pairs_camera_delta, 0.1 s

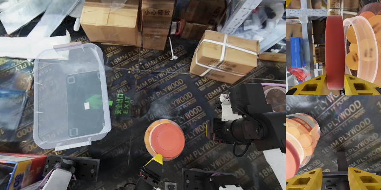R 244 122 508, 0 26 97, 99 10 -3, 30. L 57 227 559, 48 -80 37, -4 40 92, 20. Camera 844, 0 -27 -96

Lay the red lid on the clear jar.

R: position x=+0 y=+0 z=+0 rotation rx=+0.1 ry=+0.0 rz=+0.0 grip=+1 | L: position x=-2 y=+2 z=+9 rotation rx=+0.6 ry=-1.3 rz=+0.5 grip=-20
